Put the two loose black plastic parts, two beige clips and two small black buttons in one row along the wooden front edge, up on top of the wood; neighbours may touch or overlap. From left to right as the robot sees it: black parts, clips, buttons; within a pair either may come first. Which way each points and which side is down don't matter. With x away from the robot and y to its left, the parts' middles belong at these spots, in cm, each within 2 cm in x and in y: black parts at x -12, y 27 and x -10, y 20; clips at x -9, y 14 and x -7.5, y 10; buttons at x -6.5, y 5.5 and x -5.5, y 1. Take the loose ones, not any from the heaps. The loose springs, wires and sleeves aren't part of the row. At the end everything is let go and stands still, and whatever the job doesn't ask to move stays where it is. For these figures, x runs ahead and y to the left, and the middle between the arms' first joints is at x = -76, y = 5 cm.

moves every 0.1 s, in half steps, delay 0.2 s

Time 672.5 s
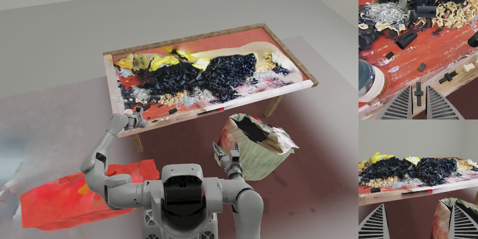C557 R568774389497534594600502502119e550729227 L438819454510585552598500481026e394730340

hold
L502486504
L504472506
L507462512500492500512
L509460514498484500512
L513468521496474498507e526500531
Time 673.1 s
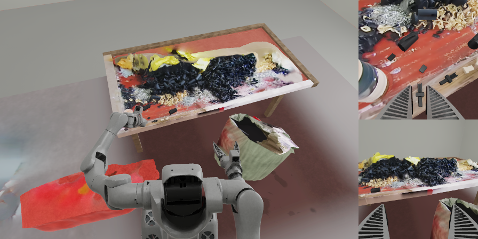C557 R568774389497534594600502502119e550729227 L437815455508585552598501483029e394730341

L517472527498468498500e534498538
L510476543500462500500
L518488543498460498500
L526506539496458496500
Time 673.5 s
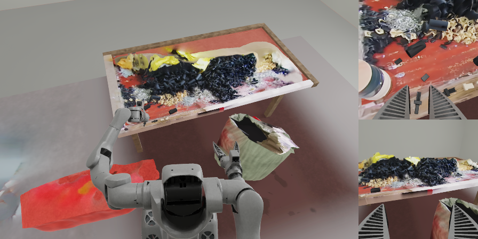C557 R568774389497534594600502502119e550729227 L438809460496586551600501506037e400727348

L477492559500444502500e543318606
L453492568504438504500e573348598
L448496570504436504500e598384587
L455492568508444504500e597430565
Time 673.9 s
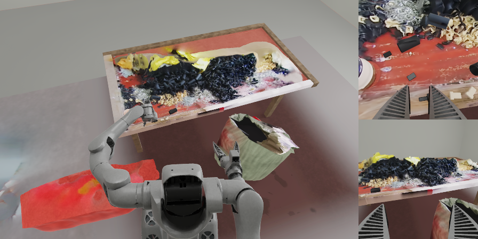C557 R568774389497534594600502502119e550729227 L448817461489589544597500524037e409714361

L481484565510462502500e582470540
L507494528504486500500
L510498508
L504498502
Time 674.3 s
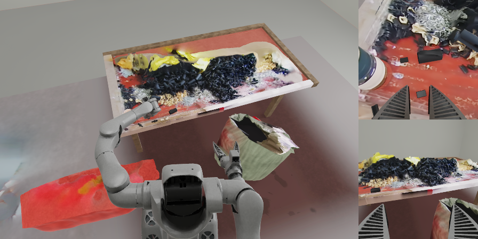C557 R568774389497534594600502502119e550729227 L442818469476588541587501550037e421704370

hold
hold
L502512500502500500500
L502526500504500502500
L502534498506500502500
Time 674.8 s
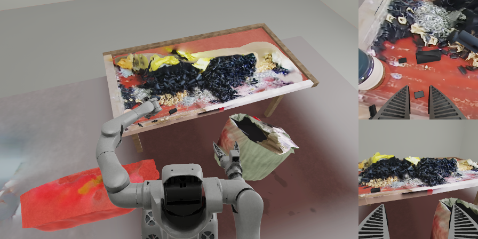C557 R568774389497534594600502502119e550729227 L443818470475587542586500550037e423705371

L502534498504500502500
L502526496e520498507
L502518498502500502500e520490507
L505496512
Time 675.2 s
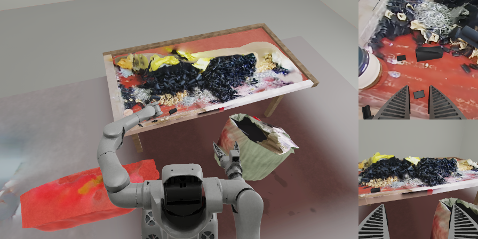C557 R568774389497534594600502502119e550729227 L443824469474586543586501550037e424707371

L506502506
L502504502
L500504500
L502504498502500500495e508488504
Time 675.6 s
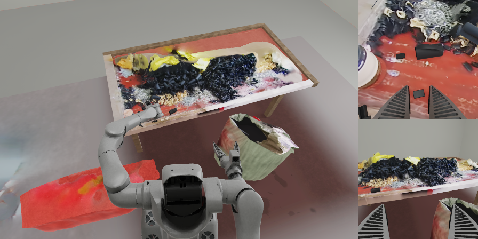C557 R568774389497534594600502502119e550729227 L443825470473585545586501550037e427706372

L502504498502500500495e508486504
L500500500
L500500500500500500500
L500498504
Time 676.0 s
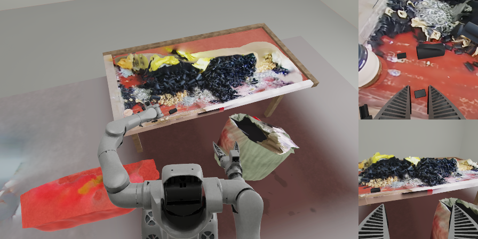C557 R568774389497534594600502502119e550729227 L442826469473585545586501550033e427706372

hold
hold
L506500500500500498493
L512500503500502498494
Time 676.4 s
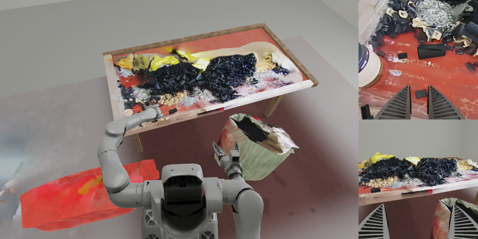C557 R568774389497534594600502502119e550729227 L442826469472585545586501551033e427706372

L510502501
L504502498
L502502498500500500482
L502502500500500500482e506494502
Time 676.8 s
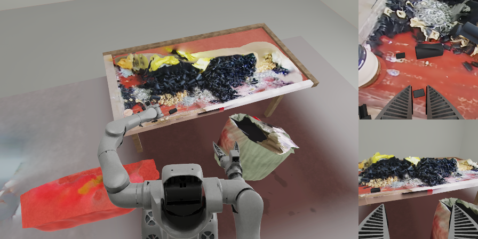C557 R568774389497534594600502502119e550729227 L443826469473585545586501550026e427706372

L502502500500500500489
L502500500500500500490
L502500500500500500490
L506484498
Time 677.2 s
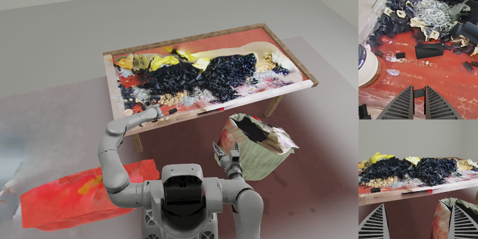C557 R568774389497534594600502502119e550729227 L443826469473585545586501550020e428705372

L512468499
L526450503
L540442506
L530462505e518466507
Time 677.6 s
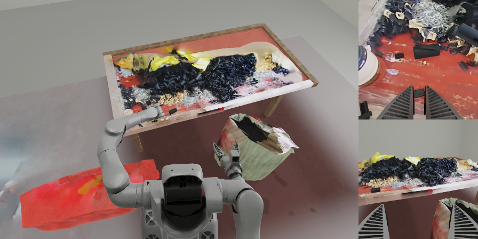C557 R568774389497534594600502502119e550729227 L445822469473585545586501550020e427703372

L512486503e514476505
L504488508
L504494504
hold
